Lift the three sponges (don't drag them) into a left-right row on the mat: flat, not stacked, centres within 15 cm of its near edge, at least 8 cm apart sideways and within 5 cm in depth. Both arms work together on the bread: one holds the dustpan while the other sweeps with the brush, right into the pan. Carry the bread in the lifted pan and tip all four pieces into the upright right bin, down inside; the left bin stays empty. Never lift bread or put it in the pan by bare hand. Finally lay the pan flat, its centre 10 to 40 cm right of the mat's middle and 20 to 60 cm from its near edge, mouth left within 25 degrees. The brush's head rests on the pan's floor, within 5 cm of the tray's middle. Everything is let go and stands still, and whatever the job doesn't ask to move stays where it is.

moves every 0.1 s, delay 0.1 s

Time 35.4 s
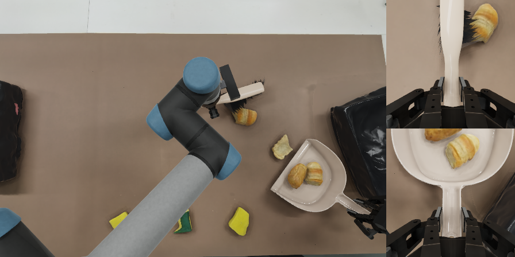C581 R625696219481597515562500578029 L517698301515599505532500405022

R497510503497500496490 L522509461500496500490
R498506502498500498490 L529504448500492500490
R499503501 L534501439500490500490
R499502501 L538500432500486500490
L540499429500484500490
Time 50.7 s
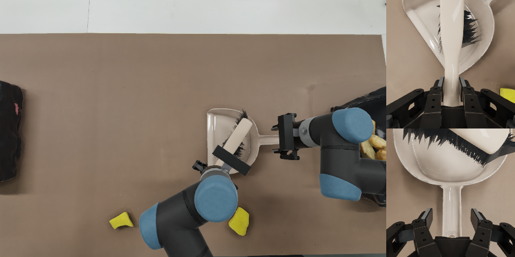C581 R568698271477597499500501600059 L518687245509599513583500444022

R504431487 L499546499
R510437464 L499539499
R516445443 L499532499
R520459429 L498523499
R522471421 L498515499
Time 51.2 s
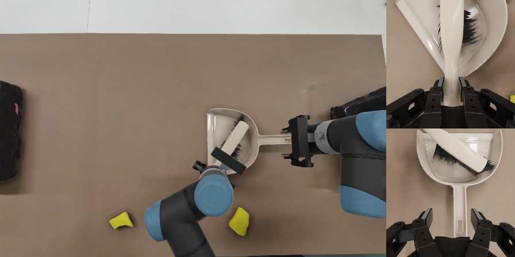C581 R570680264477597500500500600059 L519699245510599513583500444022

R518483433 L498510499
R514490448 L498506499
R509495467 L498504499
R506498481 L498503499
R504500490 L498502499
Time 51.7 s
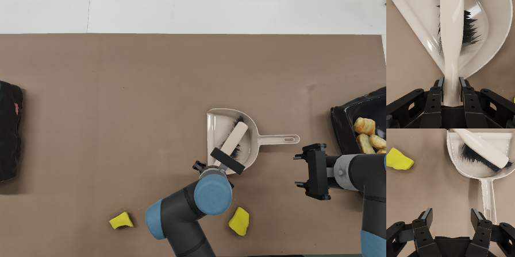C581 R575674246477597500500500600059 L519702245509599513583500444022

R503500494 L498502499
R502501497 L499501499
R502501498
hold
hold
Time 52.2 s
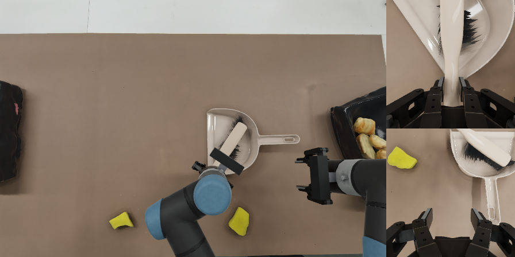C581 R575674244478597500500500600059 L518702245509599513583500444022

hold
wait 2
R500499499500500501525 L500500501501500499530
R500499496500500501525 L500499501501500499530
R503498486500500501525 L500496500501500500530
R505497475500500500525 L499492499500500500530
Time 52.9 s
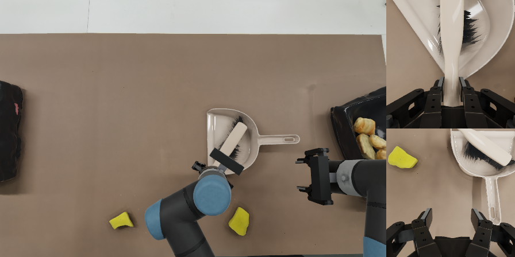C581 R576674244477597500500500600067 L518702245509599514583500444024

R508496464500500500511 L496471496500500500525
R509495455 L492452493500500500511
R511495449 L473436487500500500534
R511495447 L455426483500500500534
R510496450 L434430479500500500534
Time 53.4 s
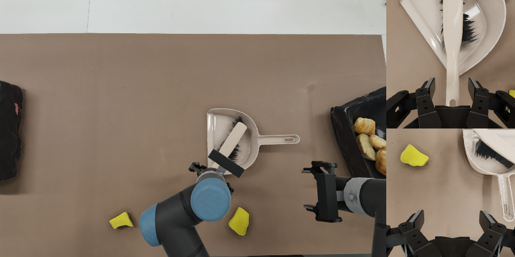C581 R578673233477597500500500600085 L516693244509599514583500444051

R509496455 L418438477500500500534
R507497467 L415450479500500500524
R505498476 L418459480500500500510
R503499486 L436471485
R501500492 L453480489
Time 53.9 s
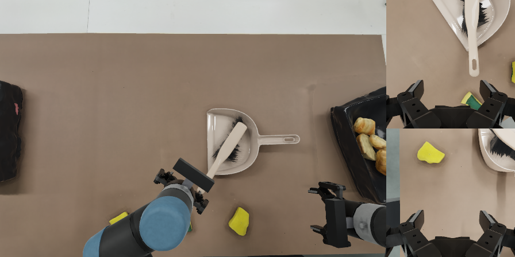C581 R581672221477597500500500600085 L494675237509599514583500444085

R501500496 L471488494
R500500498 L483494497
L490497498
L494498499
L496499500
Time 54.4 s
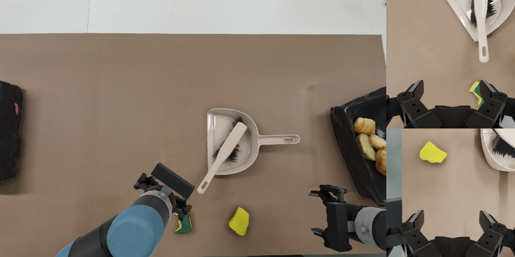C581 R581672220477597500500500600085 L485671235509599514582500443085

L497499500
L498500500
hold
hold
hold
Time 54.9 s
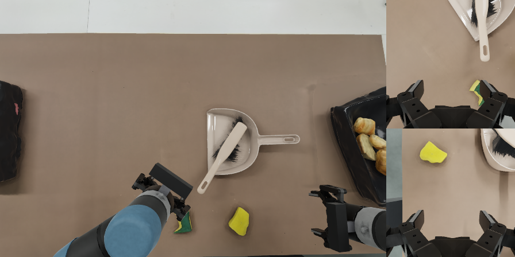C581 R581672220477597500500500600085 L484671235509599514583500444085

hold
hold
hold
hold
hold
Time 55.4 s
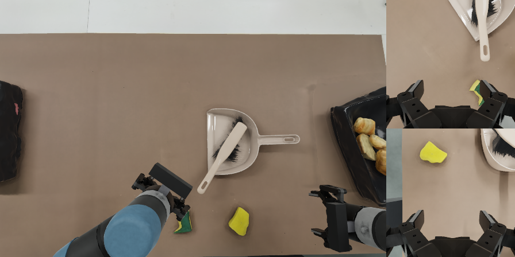C581 R581672220477597500500500600085 L484671235509599514583500444085

hold
hold
hold
hold
hold
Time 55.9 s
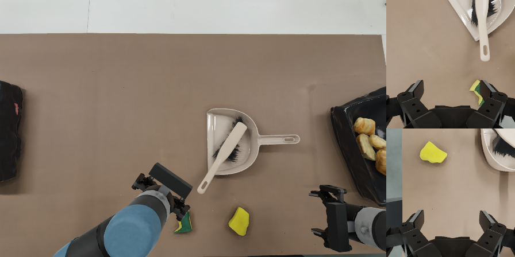C581 R581672220477597500500500600085 L484671235509599514583500444085

done
